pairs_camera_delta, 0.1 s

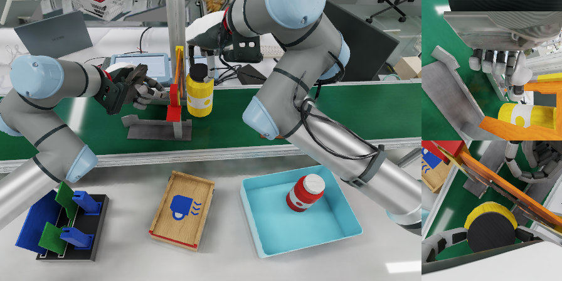R -33 -197 675, -27 65 71, -55 -71 44, 59, tips -28 80 213, -27 160 215, -33 93 138, -54 91 136, -77 93 132. L -138 -140 747, 91 26 34, -21 -44 88, 0, tips 4 121 187, 7 136 191, 21 107 130, 41 110 127, 63 116 119. Camera 825, 5 -56 -83

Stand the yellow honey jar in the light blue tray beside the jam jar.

R: position x=+0 y=-3 z=-3 rotation rx=+0.3 ry=-0.1 rz=+0.0 grip=-48 index index_x=+0 index_y=+0 index_z=+0 middle middle_x=+0 middle_y=+0 middle_z=+0 ring ring_x=+0 ring_y=+0 ring_z=+0 | L: rotation rx=+0.0 ry=+0.0 rz=+0.0 thumb thumb_x=+0 thumb_y=-1 thumb_z=+1 index index_x=+0 index_y=+0 index_z=+0 middle middle_x=+0 middle_y=+0 middle_z=+0 ring ring_x=+0 ring_y=+0 ring_z=+0 little little_x=+0 little_y=+0 little_z=+0
